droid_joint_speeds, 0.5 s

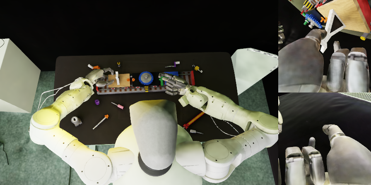R joints 60 -65 6 111 7 4 9, 411 -78 297, 13 87 48, -57 -32 75, 33, tips -33 -75 200, -29 -114 200, -15 -76 99, 4 -80 92, 22 -87 79. L joints 95 -54 -40 81 -52 -17 22, 505 195 130, 1 -76 -65, 100 1 1, 30, tips -35 85 195, -33 122 194, -12 79 97, 5 80 91, 24 86 80. Camera 3 52 1301, 32 -1 -95, -7 -100 -1

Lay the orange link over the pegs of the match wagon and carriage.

[-0.05, 0.07, -0.05, -0.12, -0.48, 0.16, 0.33, 0.64, 0.000, 0.000, 0.000, 0.000, 0.000, 0.000, 0.000, 0.000, 0.000, 0.000, 0.000, 0.000, 0.000, 0.000, 0.000, 0.00, 0.00, 0.00, 0.00, 0.00, 0.00, 0.00, 0.66, 0.000, 0.000, 0.000, 0.000, 0.000, 0.000, 0.000, 0.000, 0.000, 0.000, 0.000, 0.000, 0.000, 0.000, 0.000]
